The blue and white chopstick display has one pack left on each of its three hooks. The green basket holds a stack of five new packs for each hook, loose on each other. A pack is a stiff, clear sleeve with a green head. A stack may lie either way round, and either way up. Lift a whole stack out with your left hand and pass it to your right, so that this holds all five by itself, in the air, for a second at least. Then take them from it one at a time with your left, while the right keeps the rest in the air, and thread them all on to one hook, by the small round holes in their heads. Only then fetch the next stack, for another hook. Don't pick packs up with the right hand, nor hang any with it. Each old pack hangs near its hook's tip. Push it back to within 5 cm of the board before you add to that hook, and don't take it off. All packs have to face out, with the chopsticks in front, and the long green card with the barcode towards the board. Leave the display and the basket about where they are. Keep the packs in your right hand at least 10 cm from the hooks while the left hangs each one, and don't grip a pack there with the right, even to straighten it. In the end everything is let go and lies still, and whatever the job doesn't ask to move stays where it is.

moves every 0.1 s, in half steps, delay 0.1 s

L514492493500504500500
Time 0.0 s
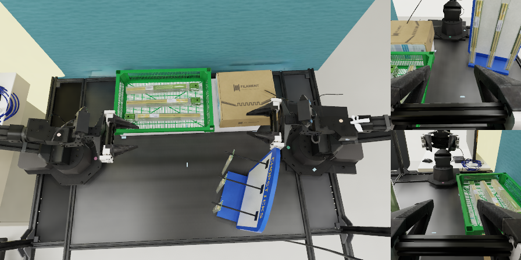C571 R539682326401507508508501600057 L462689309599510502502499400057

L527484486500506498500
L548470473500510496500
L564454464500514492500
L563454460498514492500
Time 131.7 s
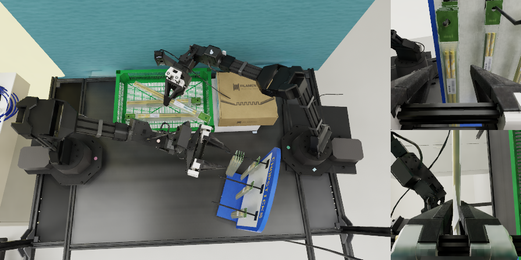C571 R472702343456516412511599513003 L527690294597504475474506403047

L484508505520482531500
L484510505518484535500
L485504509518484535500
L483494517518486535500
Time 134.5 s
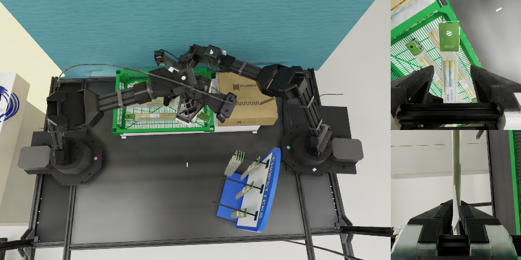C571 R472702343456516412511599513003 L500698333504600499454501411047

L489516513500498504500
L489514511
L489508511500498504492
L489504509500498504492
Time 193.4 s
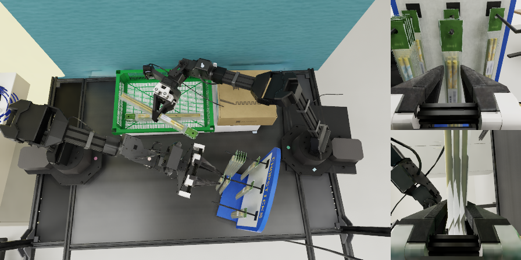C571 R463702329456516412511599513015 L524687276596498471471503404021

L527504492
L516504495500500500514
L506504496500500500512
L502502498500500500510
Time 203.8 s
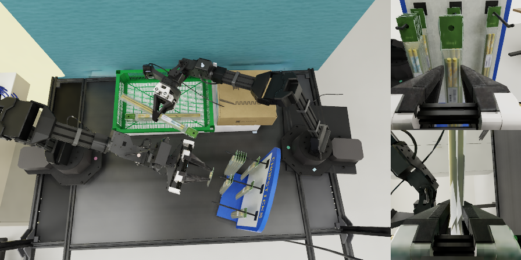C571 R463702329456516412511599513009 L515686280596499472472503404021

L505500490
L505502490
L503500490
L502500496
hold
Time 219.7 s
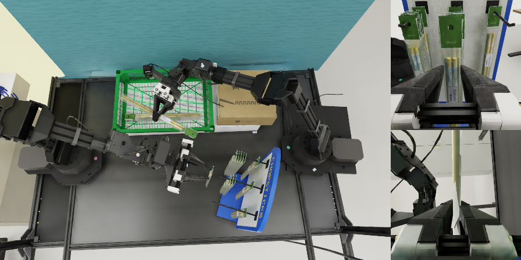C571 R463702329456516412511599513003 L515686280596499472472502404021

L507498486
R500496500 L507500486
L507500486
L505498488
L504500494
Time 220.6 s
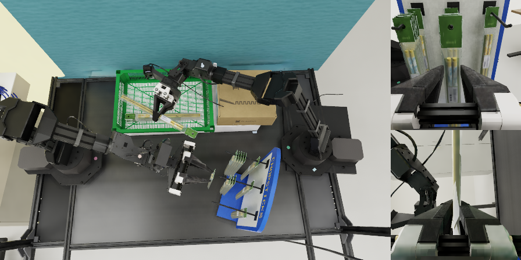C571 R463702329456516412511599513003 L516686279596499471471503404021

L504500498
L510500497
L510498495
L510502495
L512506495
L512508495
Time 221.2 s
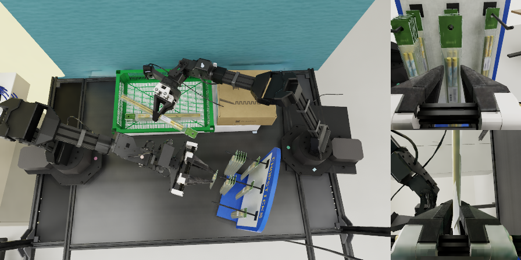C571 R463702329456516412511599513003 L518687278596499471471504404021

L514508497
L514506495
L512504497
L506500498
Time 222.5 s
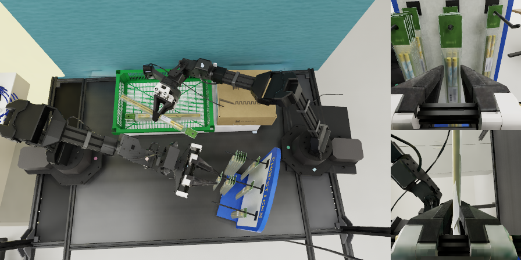C571 R463702329456516412511599513003 L521688277596499471471504404021

L522508493
L527504492
L527500492
L525500489
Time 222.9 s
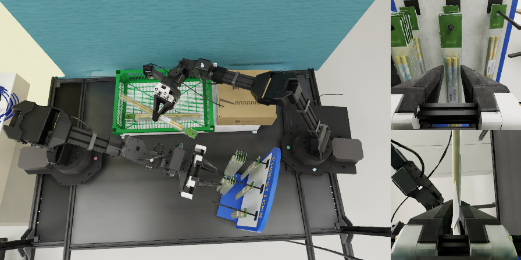C571 R463702329456516412511599513003 L525689276596499471471503404021

L516502495500500500514
L508498496500500498512
L502500498500500498510
hold
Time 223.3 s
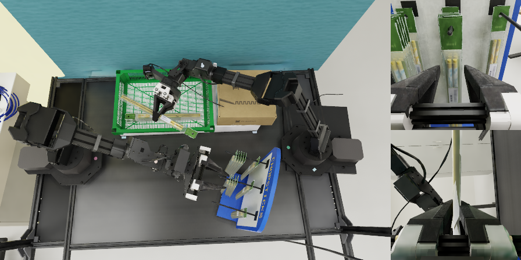C571 R463702329456516412511599513003 L527689275596498471471503404031

hold
hold
L478500505500500500517
L459500514500500500517
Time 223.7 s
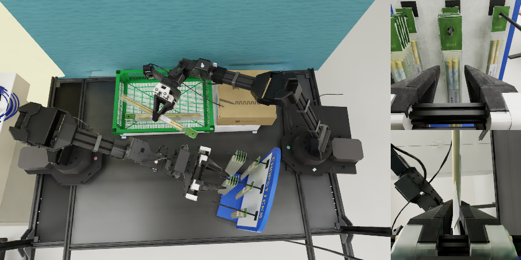C571 R463702329456516412511599513003 L527689275596498471471503404038

L453502517509498513510
L457500521517494525500
L464506524520490535500
L472508526522490539500
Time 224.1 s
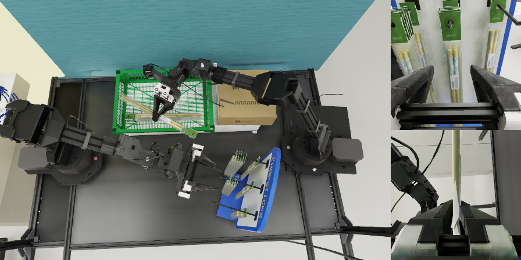C571 R463702329456516412511599513003 L521690278596511474474507404048

L474510526519492543500
L474500526520494541500
L472496532518494541500
L470494536516496541500
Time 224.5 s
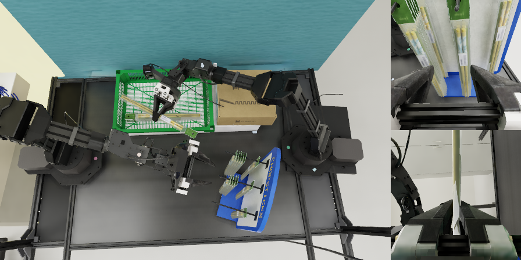C571 R463702329456516412511599513003 L516694283590539482475514404048

L468492540511498543500
L469492548511498543500
L469492556513498543500
L468492560513500543500
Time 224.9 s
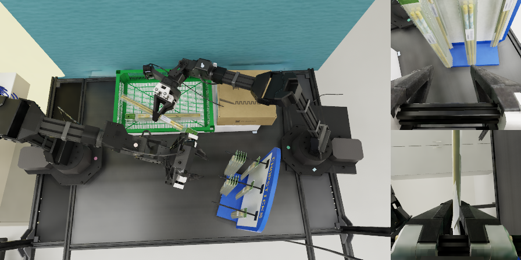C571 R463702329456516412511599513003 L510695289576563486470515406048

L468492562513502543500
L470494566511502545500
L472502568511502547500
L472504568511504547500
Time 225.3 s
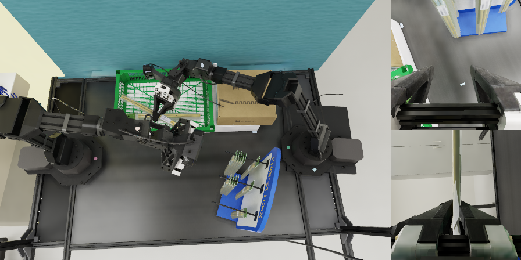C571 R463702329456516412511599513003 L504693298556582490463514408048

L470504572511506545500
L468502572511506545500
L464502570509504547500
L462502572509504547500
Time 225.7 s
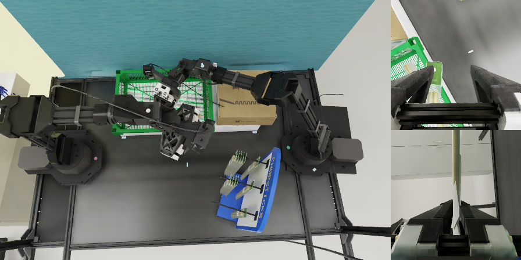C571 R463702329456516412511599513003 L498694310532595494455509411048

L460502566509504545500
L462506558508502541500
L469504544506502530500
L478514529503500520500
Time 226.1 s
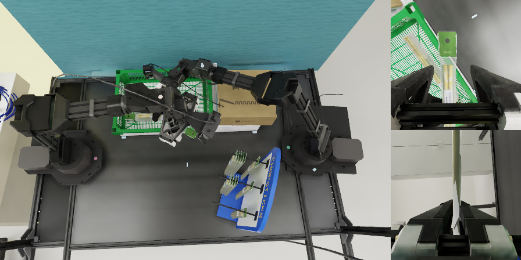C571 R463702329456516412511599513003 L491694319509600498451502413048

L487520519501498512500
L491522513502498508500
L491524511500500506500
L489526511500498506500
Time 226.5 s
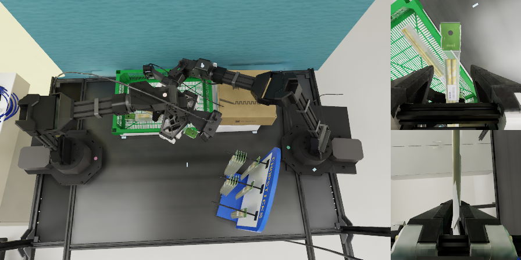C571 R463702329456516412511599513003 L490696320505600498450501413048

L489528511500498508500
L489526511500498508500
L489524511500498506500
L489518509500498506491
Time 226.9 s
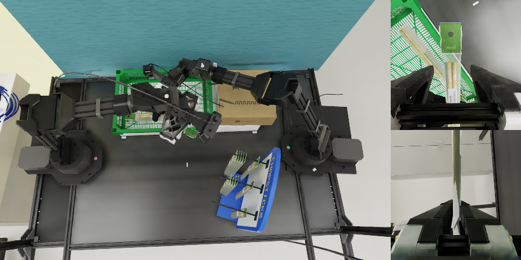C571 R463702329456516412511599513003 L490699320504600498450500413048

L491514509500498506491
L491510509502498504494
L492508508
L491508509
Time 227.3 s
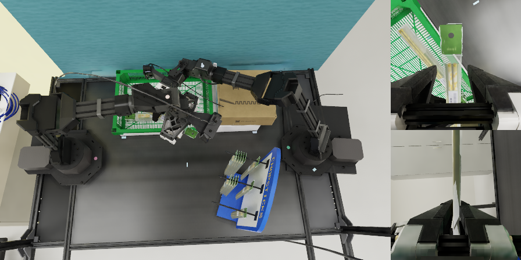C571 R463702329456516412511599513003 L490700321503600499450500413040

L490508507
L492506508
L496502504
hold
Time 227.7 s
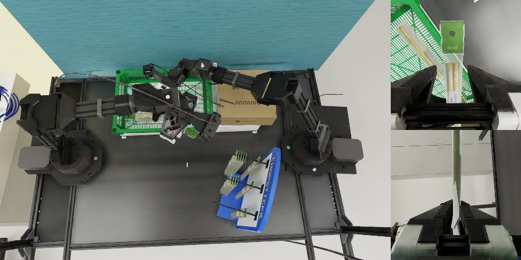C571 R463702329456516412511599513003 L489701322502600499450500413040

L498498500
hold
L498496500
hold
hold
L500496500
hold
hold
L500496500
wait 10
L500500498498500500461
L500500500498500500461
L500500500500500500474
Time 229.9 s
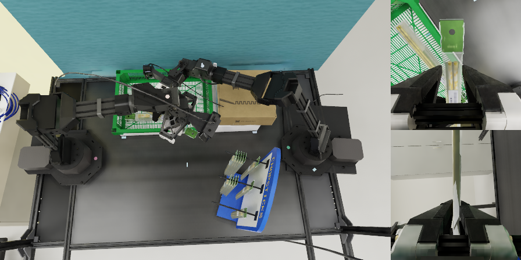C571 R463702329456516412511599513003 L489701321501600498451499413021

L500500502500500500480
L500500500500500500480
L500498502500500500480
R500502500498500500522
R500500500500500500522
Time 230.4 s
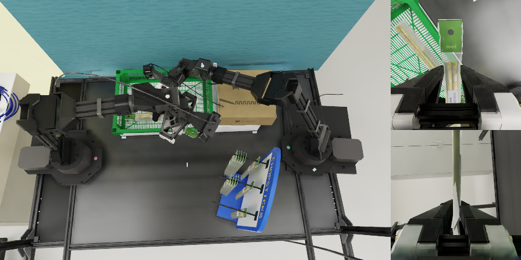C571 R463702329456516412511599513010 L489701322501600498451499413021

R500500502500500500513
hold
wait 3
L491500479
L482502463
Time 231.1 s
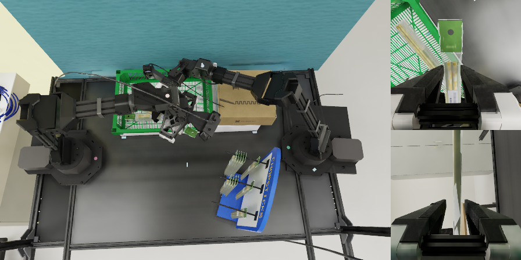C571 R463702329456516412511599513024 L489701322501600498451499413021

L474504440500500496490
L469506420498500494490
L476506436
R500502500500500500533 L495504446495496484490
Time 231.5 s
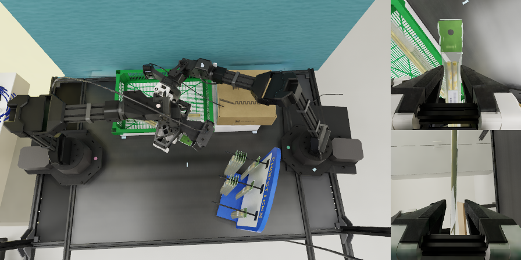C571 R463702329456516412511599513024 L485700311506600498450501413021

R500502500500500498533 L511500451494492472490
R500500502500500500520 L519496449492490461490
L521494443490492459490
L523494443488494459490
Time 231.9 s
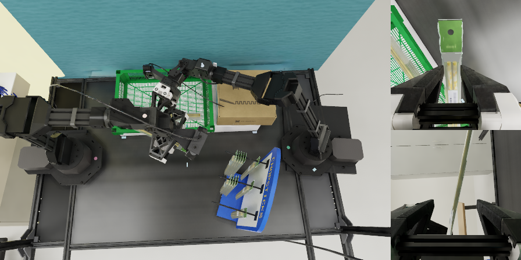C571 R463702329456517412511599513056 L488698304527596495456507410021

L523494447486494459490
L523494449486492459490
L523494449486492459490
L523498451486494461490
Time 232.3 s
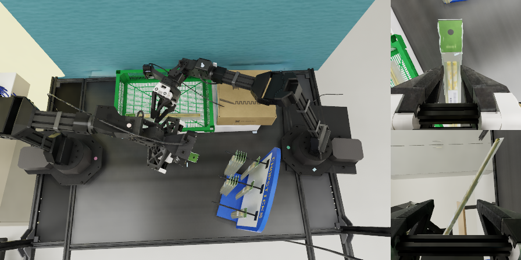C571 R463702329456517412511599513056 L493694296552585490463511408021

L523498453488494461490
L525502459488494461490
L524500461486496459490
L526500468486496459490
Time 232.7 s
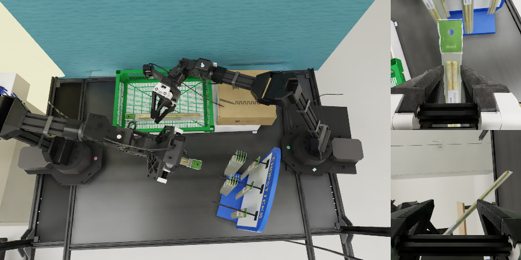C571 R463702329456517412511599513056 L498692289572568486470513406021

L526500470486498459490
L526502472484500461490
L526498474484502459490
L523500479484502461490
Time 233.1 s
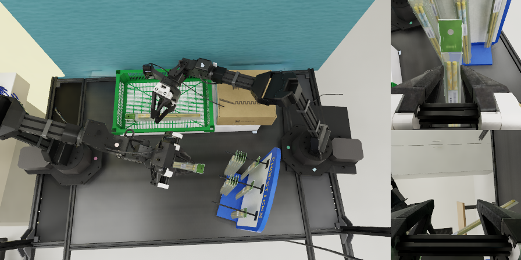C571 R463702329456517412511599513056 L504688285587545482474512404021

L523498479482504461490
L523502483480506463490
L519508483482510465490
L519506489484510465490
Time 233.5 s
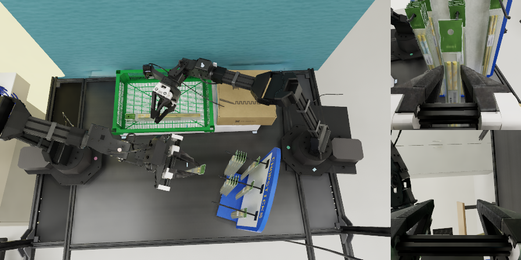C571 R463702329456517412511599513056 L508683282595518476475507404021

L518508495482510467490
L524516493485506477490
L527528492492504492490
L525534487496502500490
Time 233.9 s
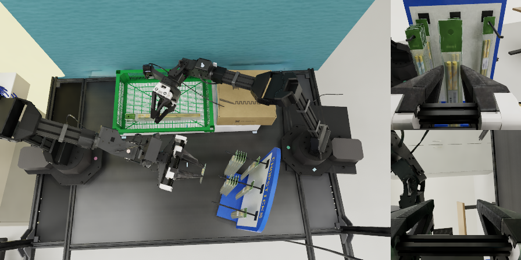C571 R463702329456516412511599513056 L511681281596500472472504404021

L523526487
L523520487498502498490
L521516485
L519516485
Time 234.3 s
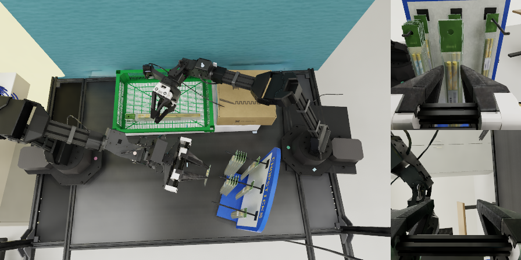C571 R463702329456516412511599513056 L514683280596499472472503404021

L519518483498502500490
L515514485
L509516489
L505514490
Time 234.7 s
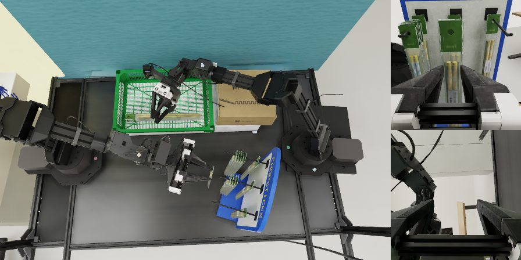C571 R463702329456516412511599513056 L516684279596498472472503404021

L505512490
L505514490
L505514490
L502510492
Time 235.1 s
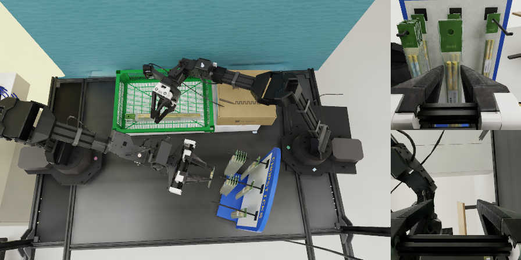C571 R463702329456516412511599513056 L516685279596498472472502404021

L502504496
hold
hold
hold
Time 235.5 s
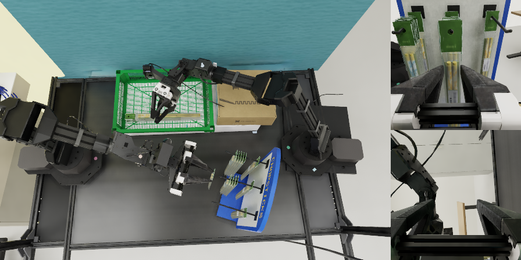C571 R463702329456516412511599513056 L517685278596498471471502404021

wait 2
L506500498
L510500495
L508502496
L510502497
L512506497
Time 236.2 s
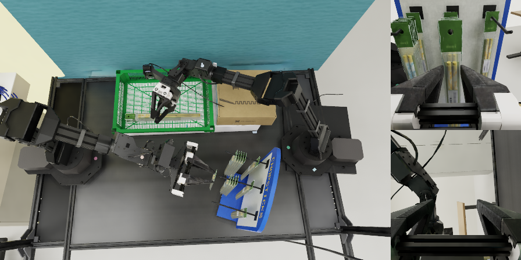C571 R463702329456516412511599513056 L518685278596498471471503404021

L512506499
L512508499
L514506497
L510504499
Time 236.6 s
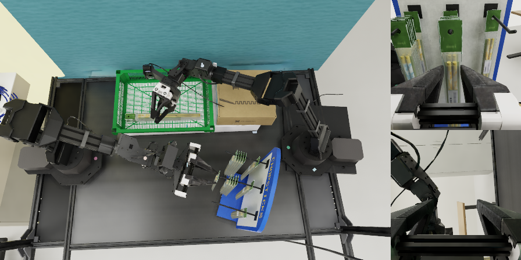C571 R463702329456516412511599513056 L520687277596498471471503404021

L506502498
hold
hold
hold
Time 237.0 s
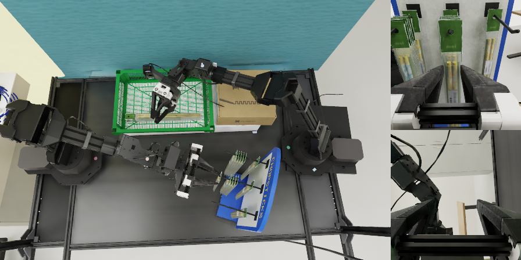C571 R463702329456516412511599513056 L521687277596498471471503404021

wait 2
L506502500
L512508499
L522508495
L526502496
L527500492
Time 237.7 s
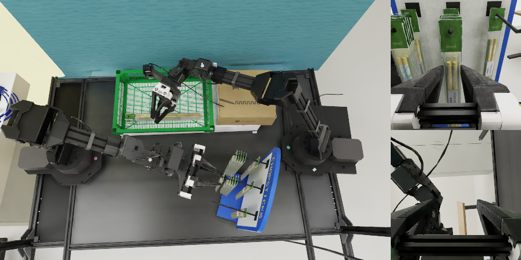C571 R463702329456516412511599513056 L524688276596498471471503404021

L527500492
L516500493500500500514
L508500498500500500512
L502500500500500500510
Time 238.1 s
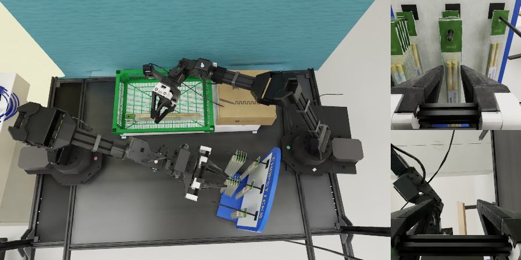C571 R463702329456516412511599513056 L528688275596498471471503404031

hold
hold
hold
R511498513500502500500 L480500507500500500511
